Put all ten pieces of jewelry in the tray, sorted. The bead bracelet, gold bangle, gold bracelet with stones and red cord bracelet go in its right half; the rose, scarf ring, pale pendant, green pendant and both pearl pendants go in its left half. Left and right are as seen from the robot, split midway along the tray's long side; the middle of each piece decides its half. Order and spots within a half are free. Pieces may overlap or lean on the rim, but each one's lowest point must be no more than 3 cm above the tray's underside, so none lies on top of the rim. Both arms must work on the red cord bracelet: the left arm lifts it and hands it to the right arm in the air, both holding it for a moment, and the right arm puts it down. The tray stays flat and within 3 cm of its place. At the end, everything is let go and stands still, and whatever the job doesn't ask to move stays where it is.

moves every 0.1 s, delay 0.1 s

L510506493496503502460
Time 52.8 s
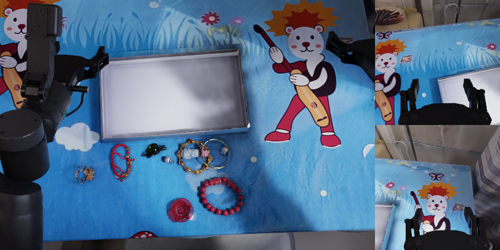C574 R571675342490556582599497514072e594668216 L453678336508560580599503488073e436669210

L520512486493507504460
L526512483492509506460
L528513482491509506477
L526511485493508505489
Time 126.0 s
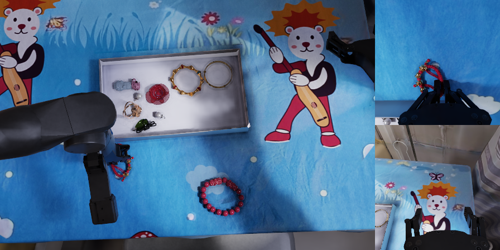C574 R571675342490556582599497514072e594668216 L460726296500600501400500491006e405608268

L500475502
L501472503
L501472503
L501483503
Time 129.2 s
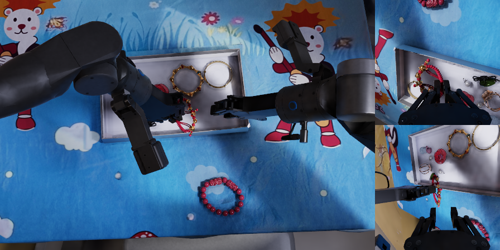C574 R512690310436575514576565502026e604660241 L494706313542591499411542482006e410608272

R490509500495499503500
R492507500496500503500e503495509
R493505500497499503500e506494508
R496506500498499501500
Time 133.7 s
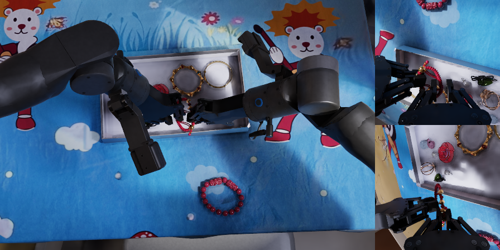C574 R500702311430571504571570496006e597662247 L493703312542591498411541482016e408607270

L470480505
L468485504
R504505508500496500500 L467489504
R509510516500492500500 L465492504
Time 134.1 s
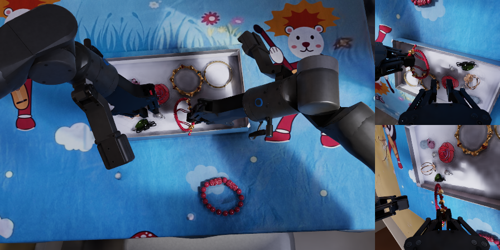C574 R500703312430571502571571498006e597661249 L479695313543590498411542482016e400602262

R511512521500492500500 L465494504
R508521516500489500500e497485530 L465494505500496501540
R506529512500486500500e492484532 L464494506499494501540
R507528508499489498500 L471495505499495501540e490503485
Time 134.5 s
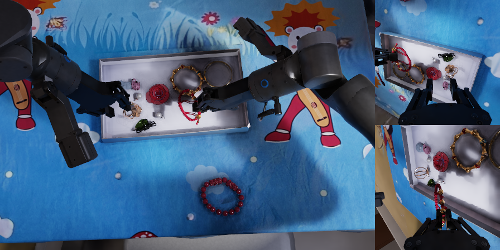C574 R503709318429570493570571509006e594657257 L467693313542591499411541480038e396601256

R502526504498495499500 L471496505499490502525e490503484
R499528500499496500500 L470496504497485502513
R500522498e501490512 L466496505497483503505
R500512499e506489510 L466495507497483504500
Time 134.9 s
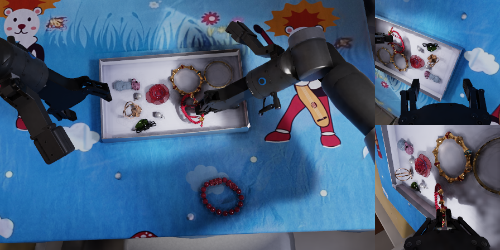C574 R504720320431571486569571515006e590654264 L454692314539592503415537464071e392601249

R502506500500500499515 L465495506497483504500
R502504499500500500515 L465496506497483503500
R501501499500500500510 L465496505497483503500
R501499499e509490507 L465496506497483504500
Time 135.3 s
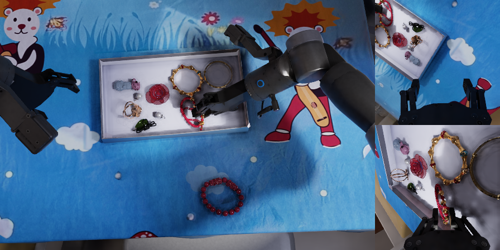C574 R504722320431571486569571515019e592651267 L440690316533594507425531442072e390600243

R506491501e516485508 L467495506497484503500
R514487501 L471496505498486503500
R512488502 L478497504498490502500
R505487500 L490498502499495501500
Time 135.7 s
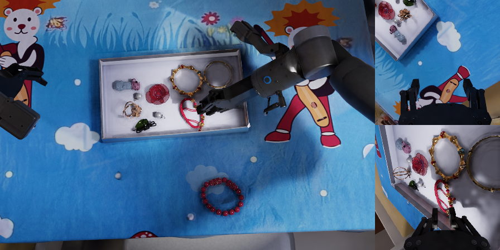C574 R507718320431571486569571514019e596647269 L427689317527596509437525426072e388599239

R500485500e512486506 L496499502
R499486500e512483509
R502491499
R501493499
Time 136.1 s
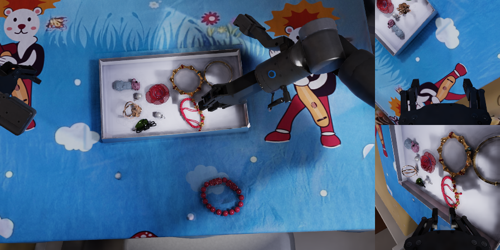C574 R507713320431571486569571514019e600643270 L426689317527596509440524424072e388599239

R500493500
R501493500e507488505
R501492500e508486507
R501495499
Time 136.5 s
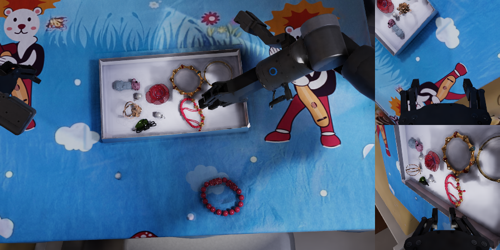C574 R507710320431571486569571514019e602641272 L426689317526596510440524424072e388599239

R500498499
hold
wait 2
R504501489503495495506
R506501479506490490506
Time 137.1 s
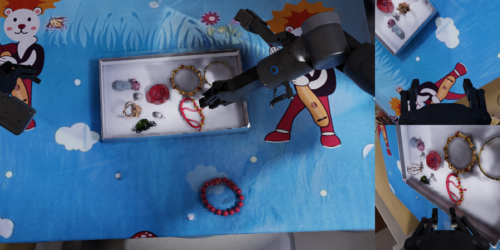C574 R508709320432572486570569516020e603639272 L426689317526596510440524424072e388599239

R505500475508487489500
R505500475508487489500
R507501475507487489500e507482508
R506501474507487489500e505480510
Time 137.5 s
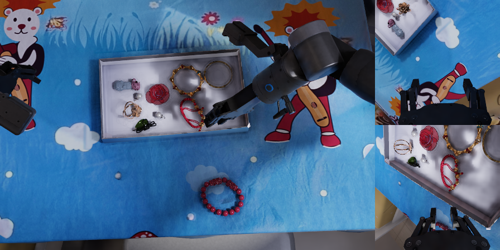C574 R511710310447583484576555536025e606635273 L426689317526596510440524424072e388599239

R508503475507486488500
R506503473507486489500
R506503474507487489500
R506502474507487489500e497486510
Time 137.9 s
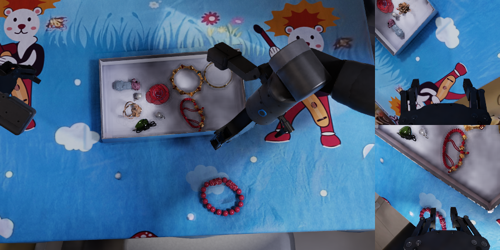C574 R515711300465593486575537555025e607629276 L426689317526596510440524424072e388599239

R505503475507487489500e493485512
R506506475507486488500
R504508478506487490500
R503508482505490492500
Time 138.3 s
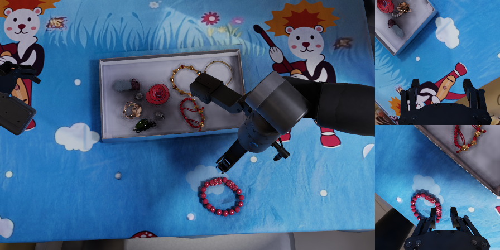C574 R518713291483598491568518571025e604625280 L426689317526596510440524424072e388599239

R503508486505492493500e488492510
R501504491502495496500e491490509
R502503494502496497500
R502505495502496496500
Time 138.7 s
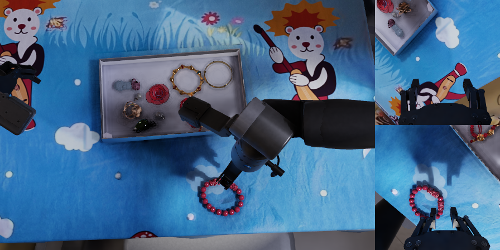C574 R520715287492600496562508578025e600623283 L426689317526596510440524424072e388599239

R501506492502495496500
R501505493502496497500
R501505494502496497500e491494506
R500505493502496497500e489493508
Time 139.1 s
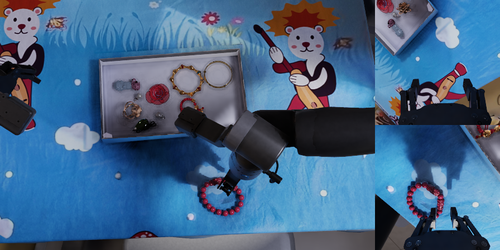C574 R521718284497600499558503582025e597623284 L426689317526596510440524424072e388599239

R501503495502497497500
R501502497
hold
hold
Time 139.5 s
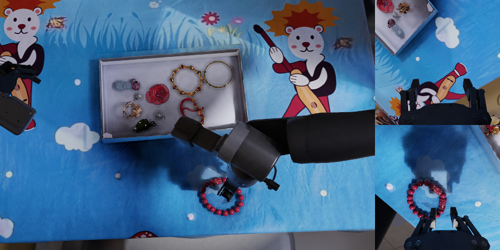C574 R521719283500600501555499583025e594622285 L426689317526596510440524424072e388599239

hold
R500503499500501500500
R500506500499503500500
R501508499499503500500
R500508499500504500500
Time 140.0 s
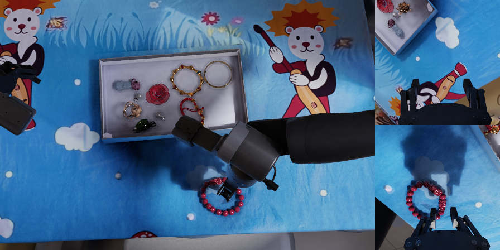C574 R521720283500600501557499582025e594623285 L426689317526596510440524424072e388599239

R500508498500504500500
R501508499499504500500
R501506499
R500505499
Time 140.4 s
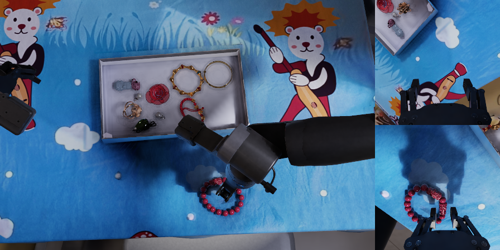C574 R521723283500600501561499579025e594625285 L426689317526596510440524424072e388599239

R500505499
R500505499
R499504499
R499503499
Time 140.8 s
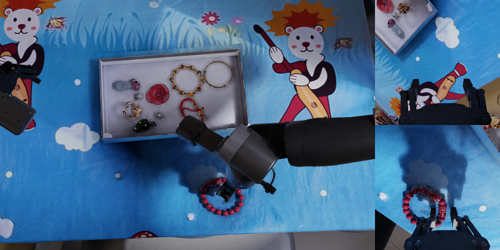C574 R521724283500600500562500579025e594625284 L426689317526596510440524424072e388599239

R499503499
R500503499
R500503498
R500504498
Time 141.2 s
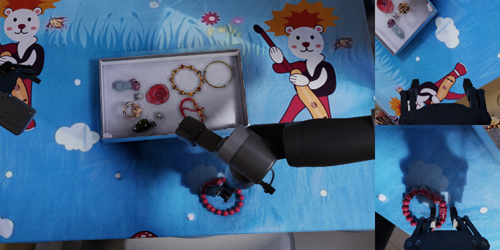C574 R521725283500600501562500579025e594626284 L426689317526596510440524424072e388599239

R500504499
R499503499
R500500500
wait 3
R500501500
hold
R500501500500500500492
R500501500500500500492
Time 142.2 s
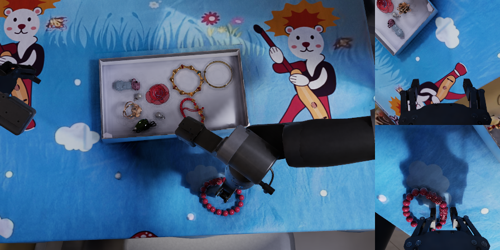C574 R521726283500600500562500579024e594626284 L426689317526596510440524424072e388599239

R500501499500500500486
R500501499500500500488
R500501499500500500490
R499500500500500500491
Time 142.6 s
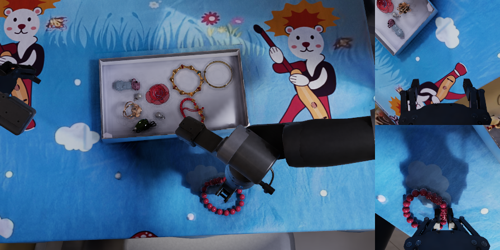C574 R521726283500600500562500579012e594626284 L426689317526596510440524424072e388599239

R499500500500500500495
R500500500500500500495
R500495500500500500495
R500490500
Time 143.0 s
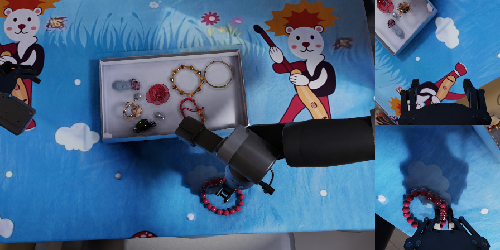C574 R521726283500600500562500579011e594626284 L426689317526596510440524424072e388599239

R499481501
R499475501
R499472502
R499472502
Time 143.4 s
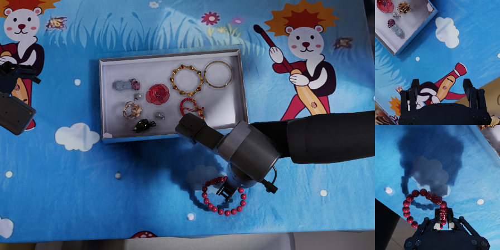C574 R521718282500600500562500578011e595622285 L426689317526596510440524424072e388599239

R499483502
R499494502
hold
hold
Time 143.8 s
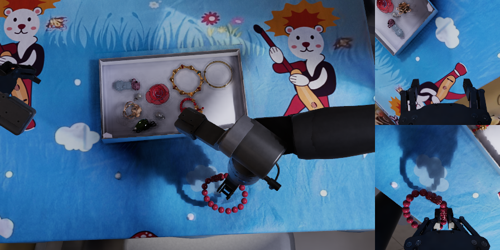C574 R521713283500600500562500579011e596619286 L426689317526596510440524424072e388599239

R499497515501499500490
R499495529502499501490
R498495538503501502490
R499496538503501501490
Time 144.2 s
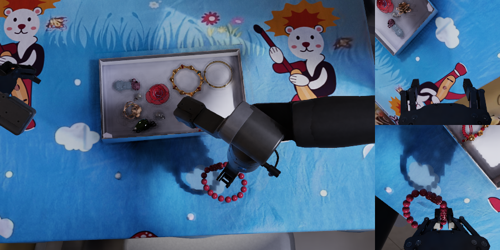C574 R521712290499600501561499579011e595618286 L426689317526596510440524424072e388599239

R499497535503501501490e495491505
R497498535e493491505
R500499537502500500490
R500499535503500501490
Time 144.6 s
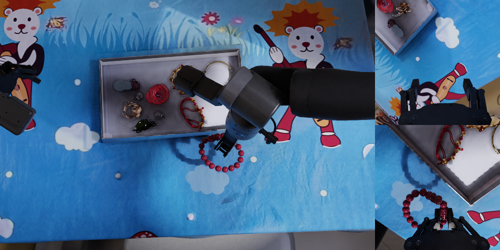C574 R520711304498600504561498579011e593615288 L426689317526596510440524424072e388599239

R498499534503500501490
R497499535502501501490e487489507
R497499533502501501490e486486508
R501505536504500500490
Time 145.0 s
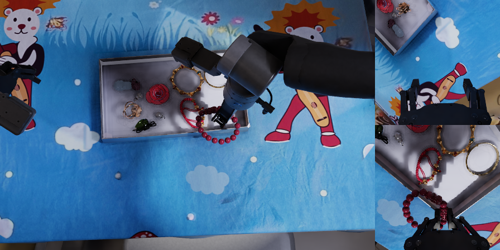C574 R518711318496600508561496579011e590614289 L426689317526596510440524424072e388599239

R501512534503500501490
R501511521
R501518507e488499503
R499528500e487503502
